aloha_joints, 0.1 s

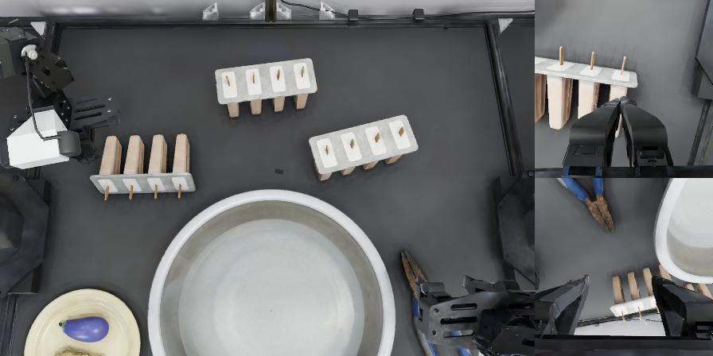R joints 42 -11 34 -26 76 -41, -97 -219 163, 40 18 -90, -4 98 18, 62. L joints 45 -15 46 -19 69 134, 103 280 110, -33 -9 -94, -18 98 -4, 0. Camera -149 3 795, 30 1 -95, 0 -100 -1
[0.787, -0.254, 0.811, -0.324, 1.210, 2.344, 0.00, 0.724, -0.194, 0.600, -0.448, 1.332, -0.710, 0.99]

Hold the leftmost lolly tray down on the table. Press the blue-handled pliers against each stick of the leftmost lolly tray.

[0.954, -0.112, 0.701, -0.442, 1.356, 2.482, 0.00, 0.806, -0.112, 0.645, -0.477, 1.296, -0.703, 1.00]
